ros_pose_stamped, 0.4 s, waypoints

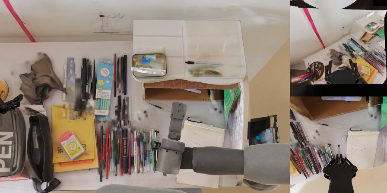R 281 -37 35, 24 -1 -97, -7 -100 -1, 6. L 356 425 207, 73 -35 -58, -40 -92 4, 72. Camera 117 15 1159, 27 3 -96, 12 -99 0
right_pose: {position: {x: 0.2806, y: -0.0367, z: 0.0347}, orientation: {x: 0.992, y: -0.035, z: 0.119, w: 0.000}}
right_gripper: {position: 0.0065}
left_pose: {position: {x: 0.3559, y: 0.4252, z: 0.2074}, orientation: {x: 0.873, y: -0.173, z: 0.443, w: 0.111}}
left_gripper: {position: 0.0724}

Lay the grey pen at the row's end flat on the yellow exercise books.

right_pose: {position: {x: 0.2832, y: -0.0289, z: 0.0415}, orientation: {x: 0.992, y: -0.006, z: 0.121, w: -0.019}}
right_gripper: {position: 0.0000}
